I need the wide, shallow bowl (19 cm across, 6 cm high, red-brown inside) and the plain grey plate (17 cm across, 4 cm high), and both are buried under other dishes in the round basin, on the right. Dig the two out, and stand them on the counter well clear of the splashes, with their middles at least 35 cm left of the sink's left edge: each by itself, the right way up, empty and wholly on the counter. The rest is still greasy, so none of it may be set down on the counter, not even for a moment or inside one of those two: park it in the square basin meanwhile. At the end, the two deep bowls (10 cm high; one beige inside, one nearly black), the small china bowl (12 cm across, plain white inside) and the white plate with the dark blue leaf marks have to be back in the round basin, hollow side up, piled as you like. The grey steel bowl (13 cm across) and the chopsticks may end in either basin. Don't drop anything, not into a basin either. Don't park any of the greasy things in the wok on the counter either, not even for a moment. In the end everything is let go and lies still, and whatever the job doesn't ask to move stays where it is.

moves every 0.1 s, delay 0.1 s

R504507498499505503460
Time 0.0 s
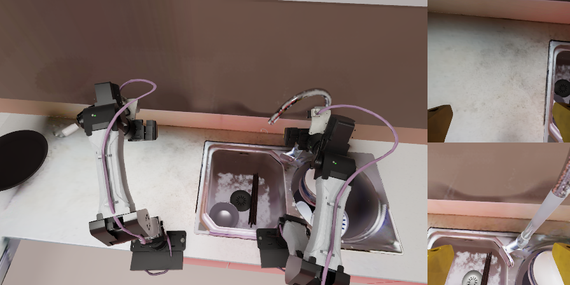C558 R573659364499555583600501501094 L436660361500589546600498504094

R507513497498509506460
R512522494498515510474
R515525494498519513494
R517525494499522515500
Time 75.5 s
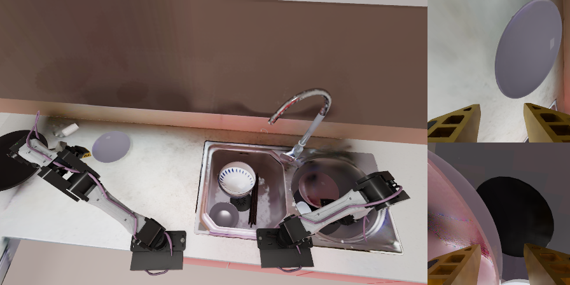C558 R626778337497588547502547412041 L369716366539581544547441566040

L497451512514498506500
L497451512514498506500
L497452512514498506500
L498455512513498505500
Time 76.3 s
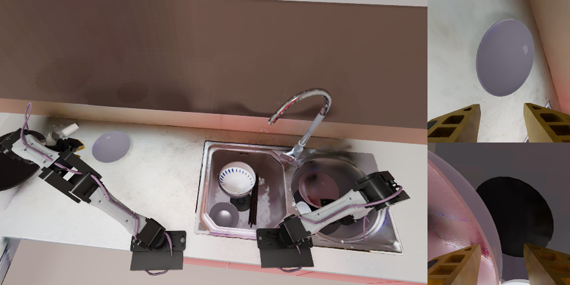C558 R626778337497588547502547412041 L367703369532578553551438560040

L502503501
L501504500
L501505499
L500504499
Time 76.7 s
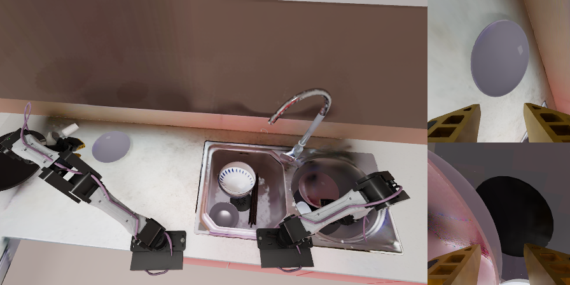C558 R625779337497588547502547412041 L368702370533577555550436559040

L499503500
L498501500
L498502500
L499501500
hold
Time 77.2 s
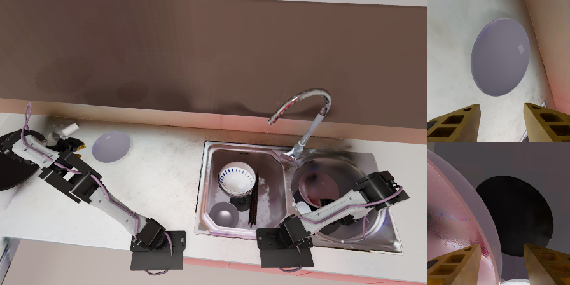C558 R625779337497588547502547412041 L368703369534577555549436559040

hold
hold
R500500500500500500460 L500501500499500500520
R500500500500500500460 L500501500499500500520
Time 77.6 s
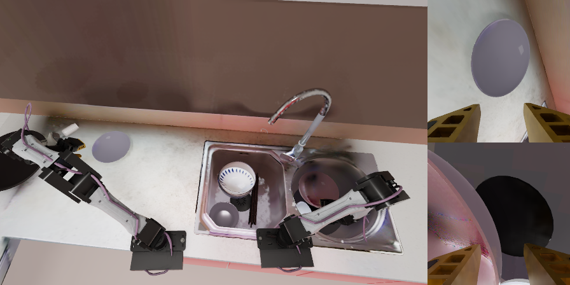C558 R625779337497588547502547412030 L368703370533577555549436559045

R500500500500500500481 L500501499499500500510
R501501499499500500495
R501500499499500500495
R501500499499500500495
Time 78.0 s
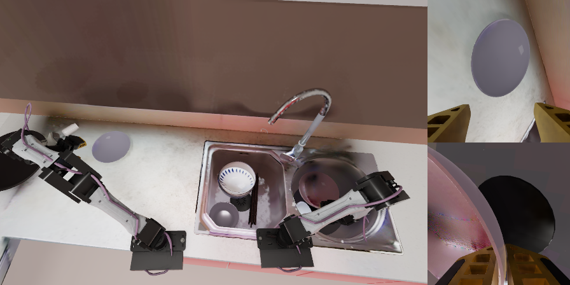C558 R625778337497588547502547412005 L368703369533577555549436559060

R501492499
R501483499
R501475497
R502468498
R504462498504499499495
R505458497506498498495
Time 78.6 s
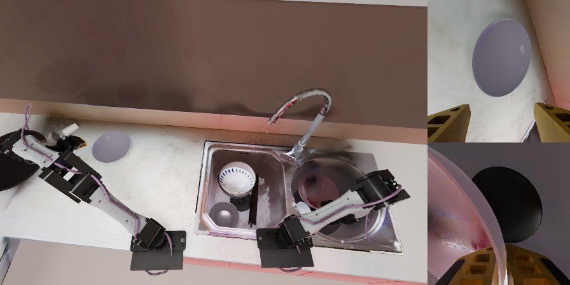C558 R623774334495591541500541409005 L368703369533577554549437560060

R503453495507496498495
R500449493508494498495
R497452495508493499495
R492451497508492500495
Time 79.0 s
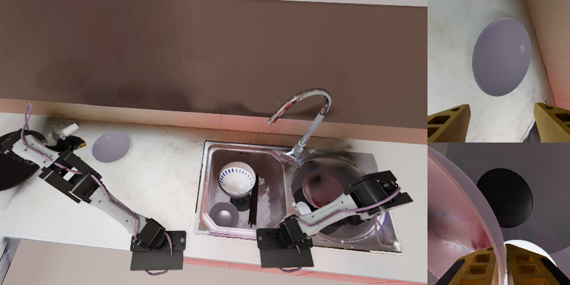C558 R625763330497591541501541409005 L368703369533577554549437560060

R488450498508491500495
R485447498509490501495
R484445499509490500495
R483445500510490501495
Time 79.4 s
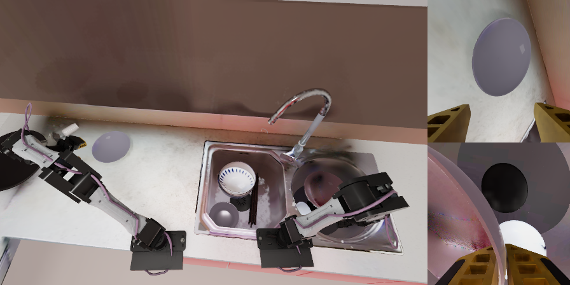C558 R623751326495592540507540409005 L368703369533577554549437560060

R483444502510490501495
R483443503511490501495 L510499498499502501500
R482442505511490500495 L521498495498504501500
R480441506512490500495 L530497492498506501500
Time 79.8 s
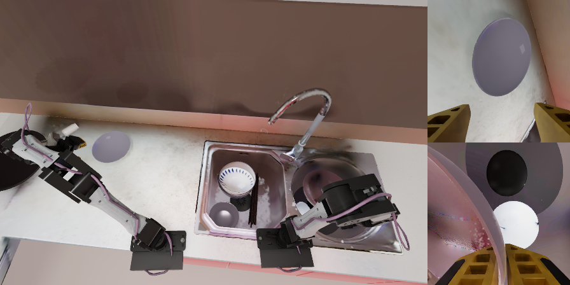C558 R618738322491592539514540409005 L369704369534577553549437560060

R484454508512492501495 L525491495500506503500
R482454509512492501495 L528486496501507505500
R480452510512492501495 L533487494501508506500
R477444510513491500495 L542490490499510505500
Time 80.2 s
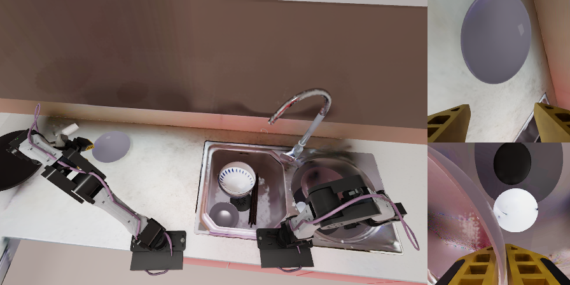C558 R614728320488591539520541411005 L378703367538578549550438561060

R482451511513493499495 L533491493500509505500
R478453513513492500495 L531491493501509506500
R472454515513491501495 L534493491500509505500
R467449516514490500495 L542494488499510505500
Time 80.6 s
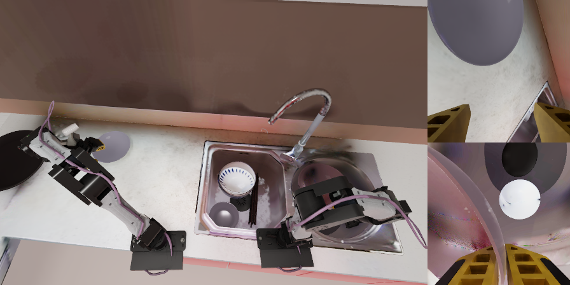C558 R609717319486591539527542413005 L389701365540580544555440558060

R473454516514492499495 L533493492501508505500
R469457520514491500495 L533493491501508505500
R464461524513489501495 L534495490501508505500
R458459526513487500495 L541496488500510505500
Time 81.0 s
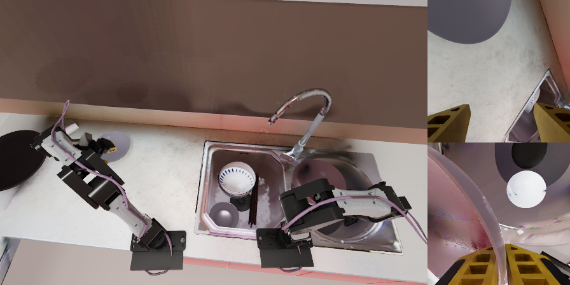C558 R602709319485590540535543417005 L401700362542582540560442555060

R465463523513490500495 L533495492500508504500
R463469523513490501495 L532495491501507504500
R461475524511489502495 L534498489500507504500
R455478527511487502495 L543499486499508503500
